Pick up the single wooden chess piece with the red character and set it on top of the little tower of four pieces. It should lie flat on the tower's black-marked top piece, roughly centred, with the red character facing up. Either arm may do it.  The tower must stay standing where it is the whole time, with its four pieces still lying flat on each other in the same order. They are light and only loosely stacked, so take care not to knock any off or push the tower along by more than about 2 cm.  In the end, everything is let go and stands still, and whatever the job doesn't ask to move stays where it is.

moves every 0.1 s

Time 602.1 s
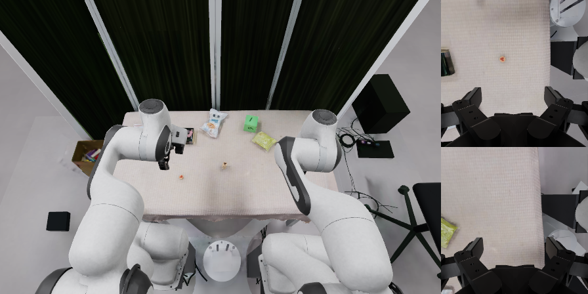C562 R574728348501600497491497400085e562640233 L448726357498600498490497401085e437641241

L500507501500500500460
L501513502500500500460
L501532504500500500463
L502550505500500499471
L503573506500500499480
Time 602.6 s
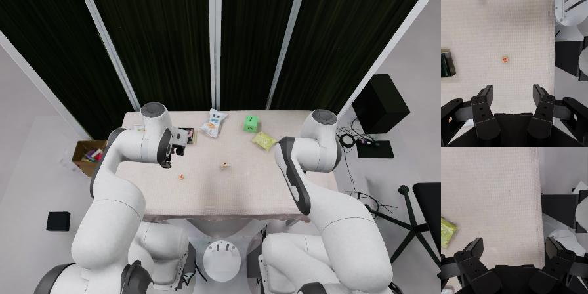C562 R574728348501600497491497400085e562640233 L448733359498600500490499401050e438640245

L504588507499500499489
L505598507
L506602508
L506597508498500499500
L506592509
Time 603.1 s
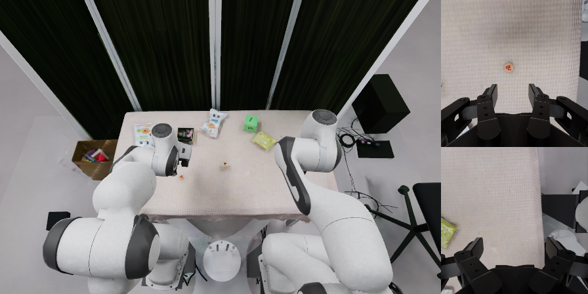C562 R574728348501600497491497400085e562640233 L448762362499600501489501401044e440634264

L506579508
L506568507
L506551505
L505537505499499499500
L505522505
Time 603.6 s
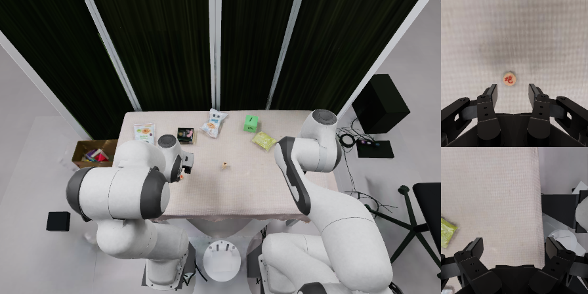C562 R574728348501600497491497400085e562640233 L449785364500600500489500401044e442634292

L505512504
L505506503
L504503502
L504503501
L502503500
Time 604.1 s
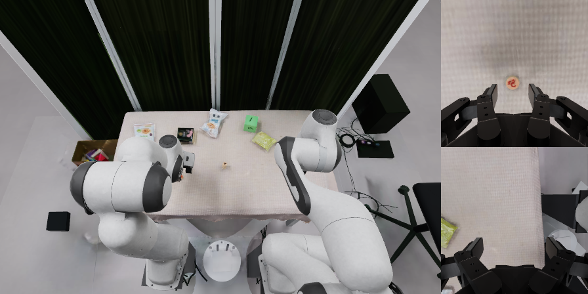C562 R574728348501600497491497400085e562640233 L450788365500600500490500401044e443635297

L501502500
hold
hold
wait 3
L500504500
L500507500
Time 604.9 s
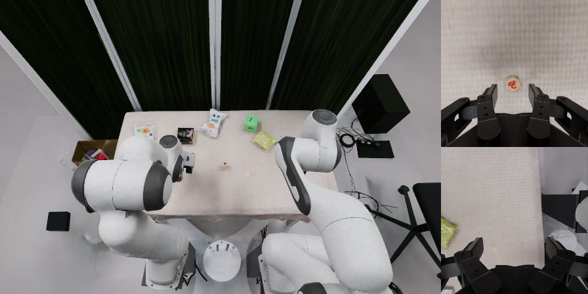C562 R574728348501600497491497400085e562640233 L450788365500600500490500401044e443635298

L500512500
L500515500
L500515500
L500513500
L500511501
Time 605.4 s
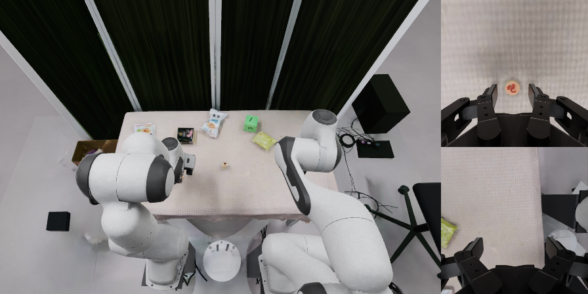C562 R574728348501600497491497400085e562640233 L450793365500600500490500401044e443637303

L500510501
L500510501
L500509501
L500508501
L500505501
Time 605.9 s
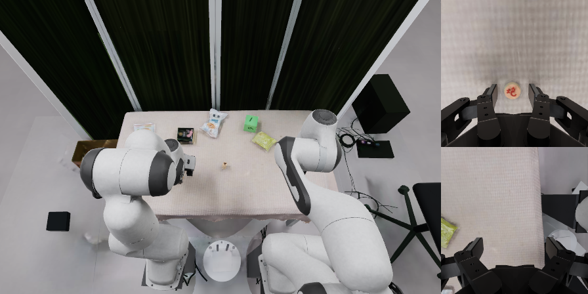C562 R574728348501600497491497400085e562640233 L450796365500600500490500401044e444638307

L500503501
hold
hold
hold
hold
L500500500500500500460
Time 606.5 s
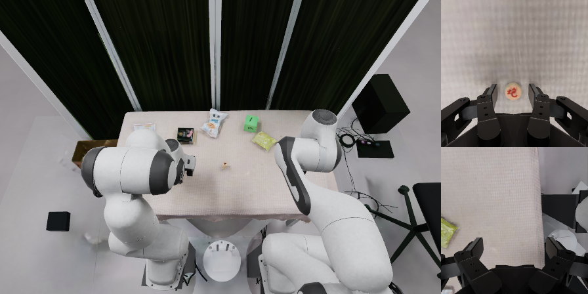C562 R574728348501600497491497400085e562640233 L450796365500600500490500401042e444638308

L500500500500500500460
L500500500500500500460
L500500500500500500469
L500500500500500500478
L500500500500500500478
L501493500500500500478
L502486500
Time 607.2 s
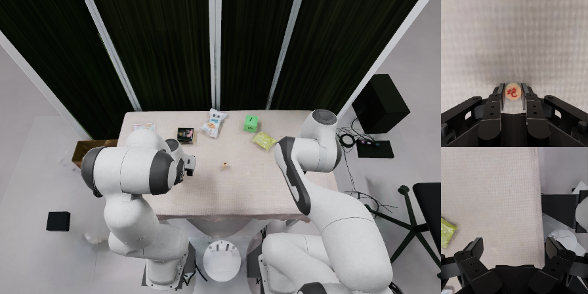C562 R574728348501600497491497400085e562640233 L450796365500600500490500401022e444638307

L514471503
L525456505
L548447511
L567443515
L582451517
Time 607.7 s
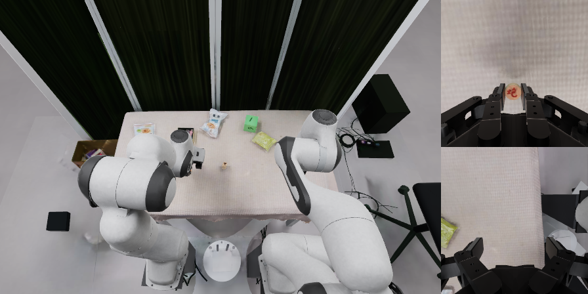C562 R574728348501600497491497400085e562640233 L465784371501600501488501401022e446635299

L588461518
L584476518499497501490
L578487519498497502490
L563499518497497502490
L551507518497497503490
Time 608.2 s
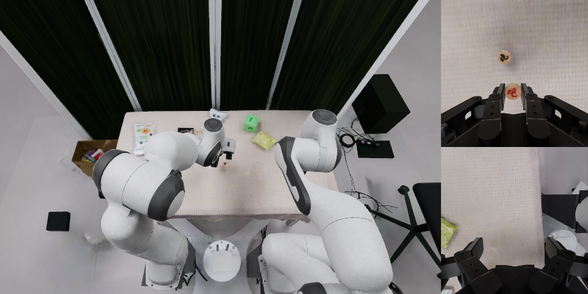C562 R574728348501600497491497400085e562640233 L497775377503600502487502401022e452636299

L534511515497497503490
L521511513498497503490
L509507509498498503490
L500503506499498504490
L496499504499498504490
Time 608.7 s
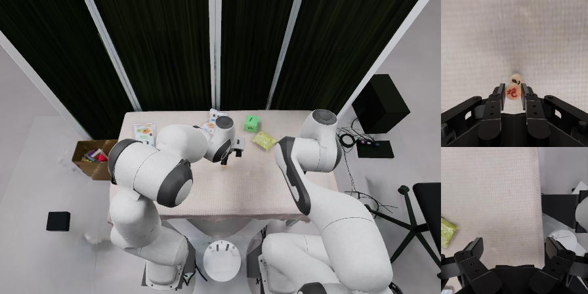C562 R574728348501600497491497400085e562640233 L506779381503600500488500401022e455640307

L494497502500498504490
L494496501500498503490
L494497501500498503490
L494497501500498503490
L495497501
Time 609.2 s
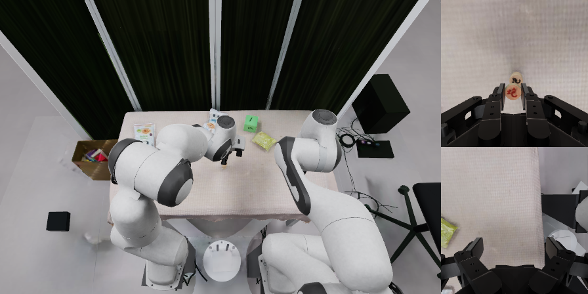C562 R574728348501600497491497400085e562640233 L506779381501600500489500401022e456640308

L496497501
L497498500
L498498500
L499498499
L499498499
L500498499
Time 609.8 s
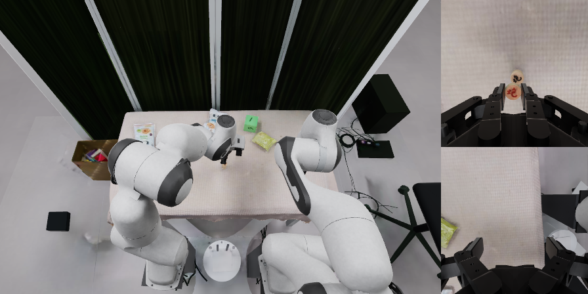C562 R574728348501600497491497400085e562640233 L505778381500600500490500401022e455640308

L500499499
L500499498
hold
L499500498
L499501498
L499501498
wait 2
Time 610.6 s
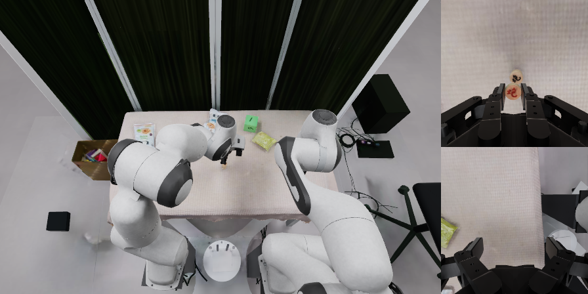C562 R574728348501600497491497400085e562640233 L505778381500600500490500401022e455639307

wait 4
L504504498
L506508496
L506509496
L506512498
L505513500
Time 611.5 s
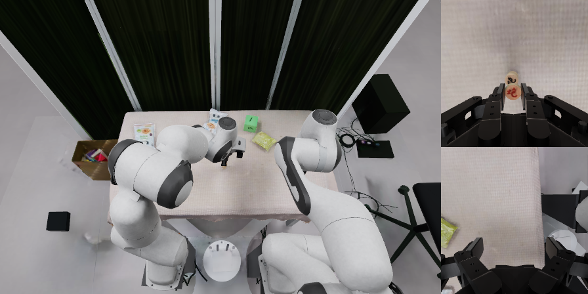C562 R574728348501600497491497400085e562640233 L505779379499600499489499401022e456639307

L505515502
L505516503
L505517503
L505517504
L505515504
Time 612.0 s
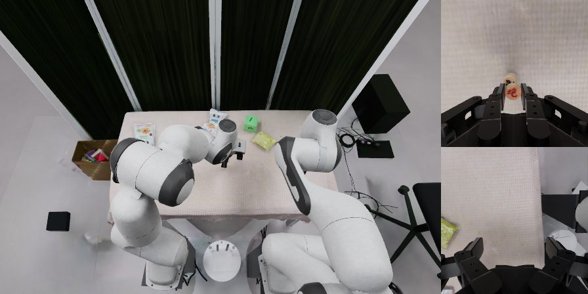C562 R574728348501600497491497400085e562640233 L505781378499600500489500401022e456640308

L505513504
L505511505
L505510505
L505509505
L505510505
L505509505
L505509505
L505509505
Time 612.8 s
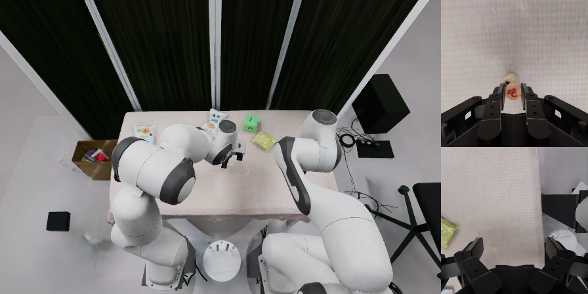C562 R574728348501600497491497400085e562640233 L505783378499600500489500401022e457641309

L505508505
L504508504
L503506504
L503503504
L502500503
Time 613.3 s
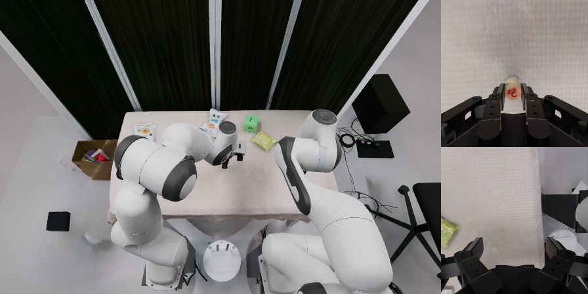C562 R574728348501600497491497400085e562640233 L506785379500600500490500401022e458642311

L501499502
hold
hold
hold
L499499499499500500530
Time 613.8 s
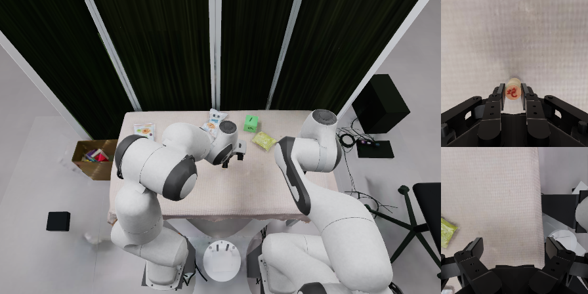C562 R574728348501600497491497400085e562640233 L507785379500600500490500401022e458642312

L499499499499500500530
L499499499499500500530
L499499499499500500522
L499494499499500500513
L499490499499500500505
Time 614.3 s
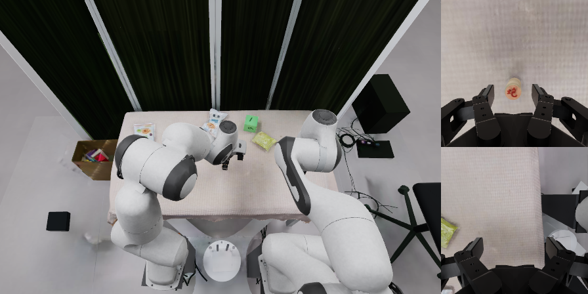C562 R574728348501600497491497400085e562640233 L507785379500600500490500401052e458642312

L499478499
L499467499
L499456498500501500533
L499448496500501499533
L499451494500502499530
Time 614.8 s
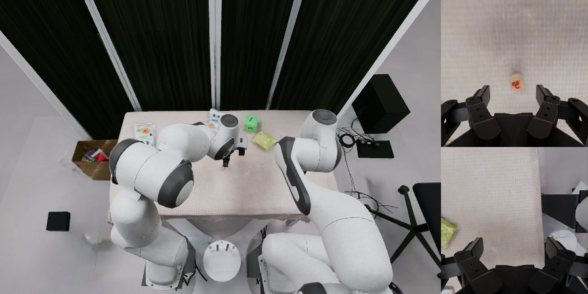C562 R574728348501600497491497400085e562640233 L507775381499600500492500400068e456639306

L498457493500502499522
L497469493500502499513
L497479493499502499505
L497488493499503499500
L498493493499503499500
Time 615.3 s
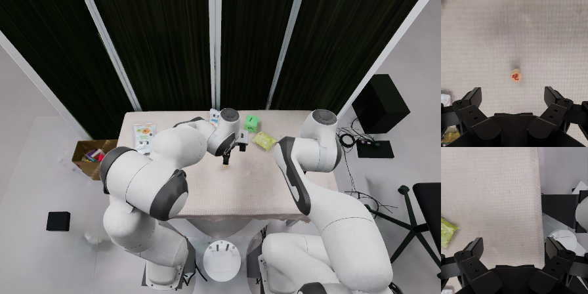C562 R574728348501600497491497400085e562640233 L507766381499600501492501400085e453636299

L498495494499503499500
L498496494
L498496494
L498496494
L498496494
L498496495
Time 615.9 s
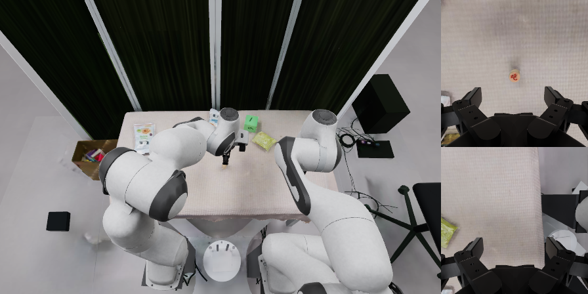C562 R574728348501600497491497400085e562640233 L507765380500600500490500401085e453636299

L498497496
L498499497
L499500498
hold
hold
